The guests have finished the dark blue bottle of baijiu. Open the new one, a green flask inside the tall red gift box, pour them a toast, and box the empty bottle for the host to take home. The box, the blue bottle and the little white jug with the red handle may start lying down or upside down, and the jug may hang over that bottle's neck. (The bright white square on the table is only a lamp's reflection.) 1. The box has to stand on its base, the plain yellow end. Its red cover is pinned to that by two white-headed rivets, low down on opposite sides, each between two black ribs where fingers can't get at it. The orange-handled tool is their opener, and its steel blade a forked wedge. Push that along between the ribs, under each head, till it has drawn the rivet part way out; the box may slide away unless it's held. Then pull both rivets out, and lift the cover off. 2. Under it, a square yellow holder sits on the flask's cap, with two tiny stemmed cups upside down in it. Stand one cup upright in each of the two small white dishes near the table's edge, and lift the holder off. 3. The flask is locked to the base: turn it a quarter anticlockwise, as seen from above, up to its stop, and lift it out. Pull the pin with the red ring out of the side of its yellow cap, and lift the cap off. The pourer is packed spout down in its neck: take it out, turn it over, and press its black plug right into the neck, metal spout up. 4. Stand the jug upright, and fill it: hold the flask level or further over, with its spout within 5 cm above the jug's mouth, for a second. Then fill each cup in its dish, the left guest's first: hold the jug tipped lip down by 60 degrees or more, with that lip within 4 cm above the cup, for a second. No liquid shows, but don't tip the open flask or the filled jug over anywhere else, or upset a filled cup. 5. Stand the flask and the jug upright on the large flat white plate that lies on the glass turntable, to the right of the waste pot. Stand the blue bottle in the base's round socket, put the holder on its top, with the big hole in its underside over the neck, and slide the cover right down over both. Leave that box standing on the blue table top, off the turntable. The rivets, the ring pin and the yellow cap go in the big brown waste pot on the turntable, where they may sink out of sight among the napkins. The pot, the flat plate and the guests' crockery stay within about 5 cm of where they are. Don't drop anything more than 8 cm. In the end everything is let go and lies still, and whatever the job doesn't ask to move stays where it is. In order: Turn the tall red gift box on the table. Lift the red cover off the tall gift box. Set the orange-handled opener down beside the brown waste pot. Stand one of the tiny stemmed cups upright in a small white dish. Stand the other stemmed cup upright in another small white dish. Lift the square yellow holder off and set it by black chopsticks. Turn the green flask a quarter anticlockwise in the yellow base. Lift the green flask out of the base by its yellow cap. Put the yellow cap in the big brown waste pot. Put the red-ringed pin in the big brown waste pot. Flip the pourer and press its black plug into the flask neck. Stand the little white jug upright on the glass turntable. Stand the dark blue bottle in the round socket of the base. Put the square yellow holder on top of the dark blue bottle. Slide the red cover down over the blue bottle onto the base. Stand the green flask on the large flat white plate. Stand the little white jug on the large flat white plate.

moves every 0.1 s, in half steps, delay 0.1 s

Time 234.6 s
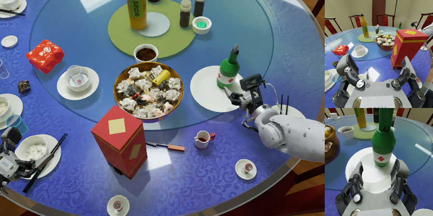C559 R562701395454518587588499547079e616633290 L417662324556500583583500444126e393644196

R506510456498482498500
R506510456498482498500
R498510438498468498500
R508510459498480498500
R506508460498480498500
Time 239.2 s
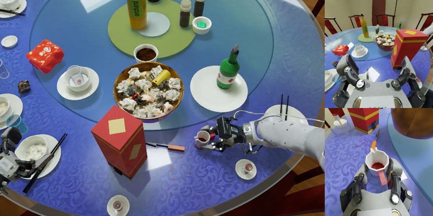C559 R531721348405531500500500600050e604640298 L417662324556500583583500444126e393644196

hold
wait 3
R500474498
R498450498
R481444482503500496490
R466454463503498493490
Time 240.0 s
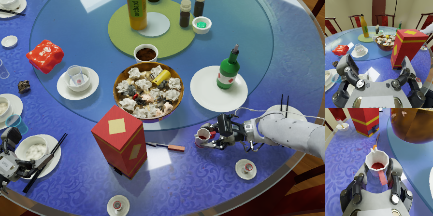C559 R530715347405531500500500600050e604636297 L417662324556500583583500444126e393644196

R455468447503496493490
R453476446503498493490
R454484444502498490490
R452486444502496492490
R450488443502496492490
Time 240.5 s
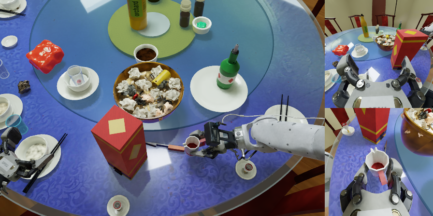C559 R517708334408539500498497600050e600622291 L417662324556500583583500444126e393644196

R449488445502496492490
R449490445503496493490
R447496445503498494490
R448498443501498494490
R447500445502496492490
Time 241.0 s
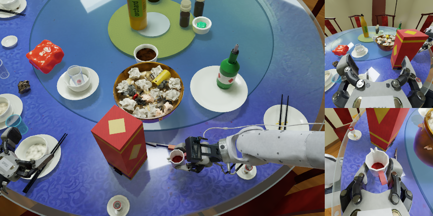C559 R504707321410544499497495600050e593615288 L417662324556500583583500444126e393644196

R445500447502496492490e475486493
R447502447502496492490e475488493
R445502445503496493490
R445502447503496493490
R451502450502496492490
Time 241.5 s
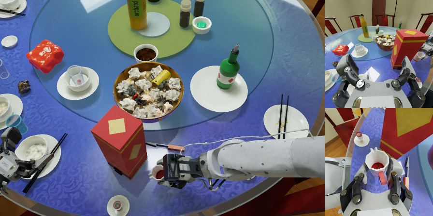C559 R491708309414551498494493600050e585611286 L417662324556500583583500444126e393644196

R470500468501496494490
R475500473503496494490
R474502477
R475502473501498496490
R481502480
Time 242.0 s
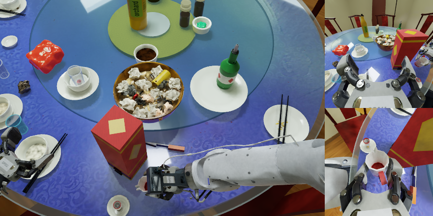C559 R483708302416555498492492599050e578609285 L417662324556500583583500444126e393644196

R485500483501498496490
R488500488
R490500488
R490502490502500498490
R490502488
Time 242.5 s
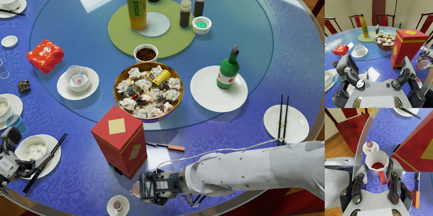C559 R480709299417556497491492599050e575608284 L417662324556500583583500444126e393644196

R490502488501500496490
R495500493
hold
hold
hold
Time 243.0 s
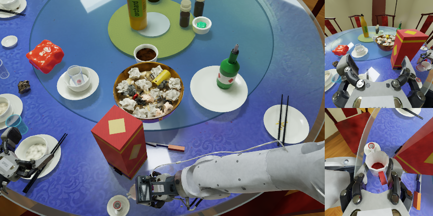C559 R478709297418557498491492599050e572607282 L417662324556500583583500444126e393644196

hold
R493504497507500487490
R483508495511502474490
R473504493514500468490
R473500495516500469490
R476496495516498470490
R482496497514498470490e470492476
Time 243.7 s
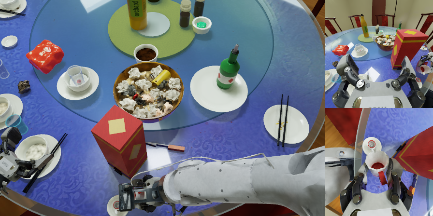C559 R475712296438578506489484598050e563603274 L417662324556500583583500444126e393644196

R484494499514500468490e476498485
R482492497514500470490
R485492495514498470490
R488490500514498468490e467510490
R489488502514498468490e471516503
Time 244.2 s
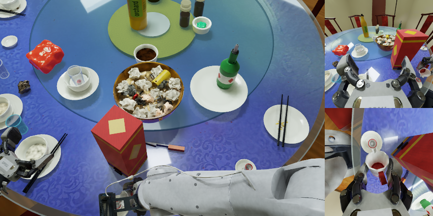C559 R474711295465592517483476595050e553602268 L417662324556500583583500444126e393644196

R486488497512500470490
R488490498512498468490
R488488500512498468490e456528498
R489490502507500483490e480522510
R487498495
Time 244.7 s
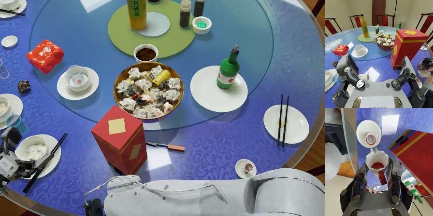C559 R472709295490596526475472593050e545606266 L417662324556500583583500444126e393644196

hold
hold
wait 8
R500502500495500515490
R502506500490500529490
R510508502488500532490e572502561
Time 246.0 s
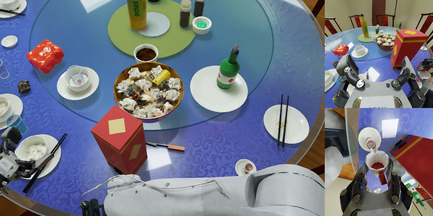C559 R471709295479595523478473594050e549607270 L417662324556500583583500444126e393644196

R511512498486500532490e575512567
R506512491483500533490
R507510493486500532490
R513508498486500530490
R515506499486500532490
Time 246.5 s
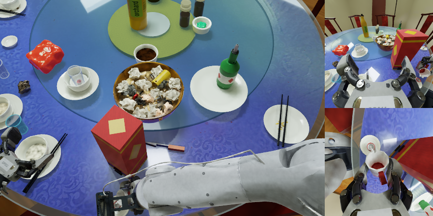C559 R471710296453587513485477596050e564609281 L417662324556500583583500444126e393644196

R516504501486500532490
R518504501486500532490
R522496502485500534490
R528492503485502534490
R539490510486500528490
